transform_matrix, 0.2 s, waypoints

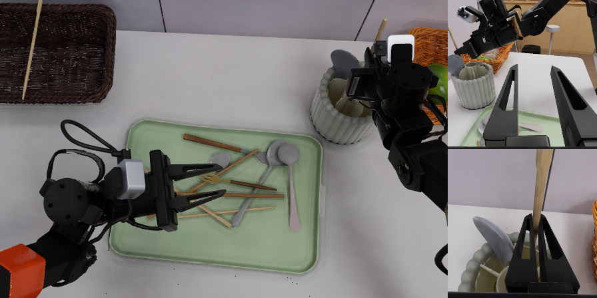R 524 -206 166, 93 8 -37, 8 -100 -2, 5. L 255 46 268, 19 -97 15, -98 -20 0, 30. Camera 71 27 925, 33 2 -94, 5 -100 0
right matrix: 0.367 0.080 0.927 0.524 0.007 -0.997 0.083 -0.206 0.930 -0.024 -0.367 0.166; gripper: 0.005
left matrix: -0.031 -0.980 0.194 0.255 0.145 -0.197 -0.970 0.046 0.989 -0.002 0.149 0.268; gripper: 0.030

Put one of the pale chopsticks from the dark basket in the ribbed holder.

right matrix: 0.363 0.082 0.928 0.524 0.007 -0.996 0.085 -0.206 0.932 -0.025 -0.362 0.166; gripper: 0.019
left matrix: -0.015 -0.968 0.249 0.259 0.129 -0.249 -0.960 0.056 0.991 0.017 0.129 0.268; gripper: 0.031
